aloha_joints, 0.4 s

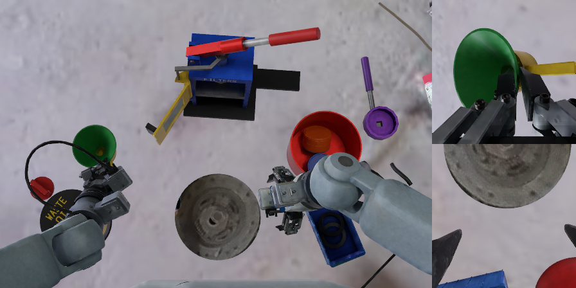R joints -51 43 -30 107 -21 -33 -55, 228 -103 104, -5 29 -96, 99 17 0, 101. L joints 66 -30 32 -104 -16 32 -27, 330 279 96, 64 0 -77, -67 -48 -57, 8. Camera 127 26 1329, 19 0 -98, 0 -100 0
[1.144, -0.523, 0.551, -1.813, -0.283, 0.550, -0.473, 0.07, -0.883, 0.751, -0.516, 1.861, -0.366, -0.571, -0.956, 0.99]

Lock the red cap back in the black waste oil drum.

[1.151, -0.512, 0.551, -1.833, -0.289, 0.555, -0.484, 0.30, -0.883, 0.751, -0.516, 1.861, -0.366, -0.571, -0.956, 1.00]
